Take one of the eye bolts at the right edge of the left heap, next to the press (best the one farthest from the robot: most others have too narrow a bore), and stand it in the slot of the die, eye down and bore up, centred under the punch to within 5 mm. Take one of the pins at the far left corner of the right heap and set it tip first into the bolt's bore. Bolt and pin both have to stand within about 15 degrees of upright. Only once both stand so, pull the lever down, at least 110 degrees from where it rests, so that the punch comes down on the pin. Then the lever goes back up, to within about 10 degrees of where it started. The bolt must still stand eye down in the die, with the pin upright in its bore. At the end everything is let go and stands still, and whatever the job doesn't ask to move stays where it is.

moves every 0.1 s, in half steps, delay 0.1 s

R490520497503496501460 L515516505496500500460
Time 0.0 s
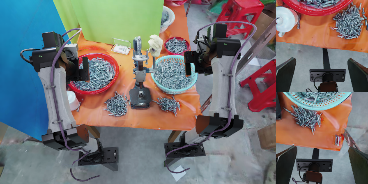C558 R567644365497588547600499509087 L431644355498588548600498509087

R481538497504492500460 L528534510494500500460
R467564494509486501460 L551560519488500498460
R454566497519480503480 L559574524487496501477
R445576503525476503488 L565580528487492501485
R440580511530474505500 L569584533488490503500
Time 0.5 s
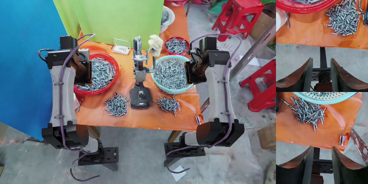C558 R563659360494590542599500514030 L440655357502592539600497504028

R436586517531472507500 L570590539488488503500
R433586521533470508500 L571598543486486503500
R432582525534470510500 L572602544484486502500
R431578528534470510500 L573600542484486502500
R431574538535470507500 L572598540484486502500
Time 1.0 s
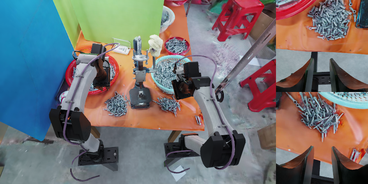C558 R551686356484587547595500532029 L458676363501596526600498504026

R431572543537470507500 L571600538482488503500
R432562557538472504500 L565598539477488503500
R437554568541474501500 L559598539473490502500
R442542581539480500500 L551584542472490500500
R447540584536484498500 L549570543476492499500
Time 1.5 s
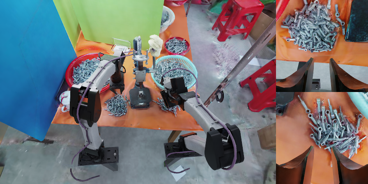C558 R541704359476582552588497547029 L470696370499599510600500507026

R456524583532490500500 L541554531477494496500
R460512578528494500500 L535546518479496496500
R469500568524498501500 L525534503480496497500
R474496558518498501500 L519524493480496497500
R482486546516500502500 L512512482482498499500
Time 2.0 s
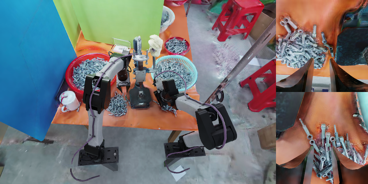C558 R534714368474578556585491552029 L477708380500600503600500508026

R485478538516500502500 L507502475483498500500
R486472534514500503500 L504498473485498500500
R487474531514500503500 L504498473486498502500
R488476529512500502500 L504498473486498502500
R487476527512498502500 L502498473486498502500
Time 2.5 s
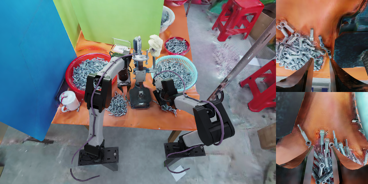C558 R533714370474577559585490551029 L478709380501600502600499509026

R490480523510500503500 L501500476486498502500
R495488515507500501500 L499500481489498500500
R499496507 L498500486492498501500
L499500492
hold
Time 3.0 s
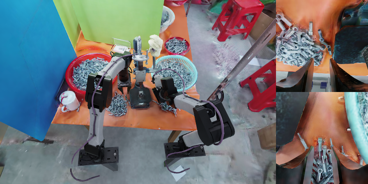C558 R532712373473574562585489551029 L478709377500600496600500510026

hold
hold
hold
R498506501497500499492 L500514511501506497500
R495512504495500498492 L499526520501512497500
R493518505491500495500 L498538527502514495500
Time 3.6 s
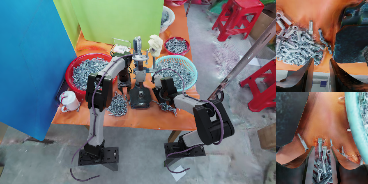C558 R532712373473574562585489551024 L478709377500600495600500510026

R493520505491500495500 L497540529504516494500
R496520501491502495500 L496536534506516493500
R501516497492502497500 L498524533510514494500
R502516495493502499500 L498520533510508494500
R502516495493502499500 L497518529511502496500
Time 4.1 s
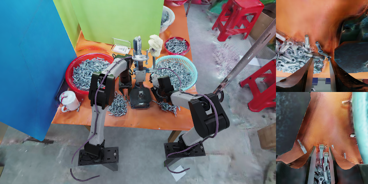C558 R530715375475576559585488552021 L479716378501600491600499503026

R502518495493502499500 L493522526509500496500
R503514497 L493522525509500496500
R501512497 L493524520507498497500
R502510499 L493526520507496497500
R502510499 L493528516506496498500
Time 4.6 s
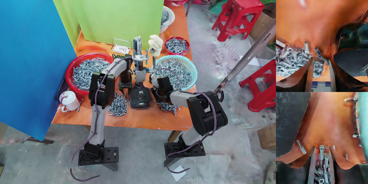C558 R530717375475578557585488552021 L479717380502600493600498504026

R500510500 L494528513506498498500
R501510497 L496528512
R501508497 L496526510
R502508495 L497524510
R502508495 L497522510
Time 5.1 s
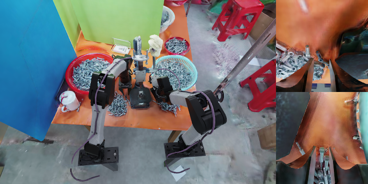C558 R530718376475578558585488552021 L478719381502600494600498504026

R503508492 L497520510
R503508492 L497520510
R503506492 L497520510
R503506492 L499516507
R503506492 L499510507
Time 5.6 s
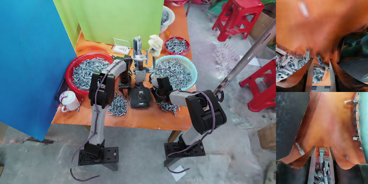C558 R530718376475578558585488552021 L478720381503600495600498505026

R503506492 L500504504
R503506492
R504506494
R504506494
R501506493
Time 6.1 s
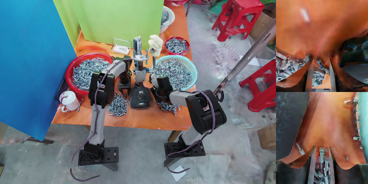C558 R530718376475578558585489551021 L478722382503600496600497505026

R502506495
R503504497
hold
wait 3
R500502500499500498479 L500498500500500500474
R500502500499500498479 L500498500500500500474
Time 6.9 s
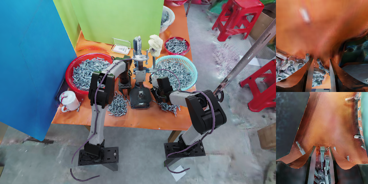C558 R530719375476578557585489551015 L478722382503600496600497505019

R500500500499500498492 L499498498498500501488
R500500500500500500495 L497498499498500501494
R500500500500500500495 L497498499498500501494
R500500500500500500495 L499498498498500501494
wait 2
R500498500 L499492496
R500496500 L498488494
R500490500 L499476492496502501494
R500486500 L497466488
R500480500 L503450490500510496495
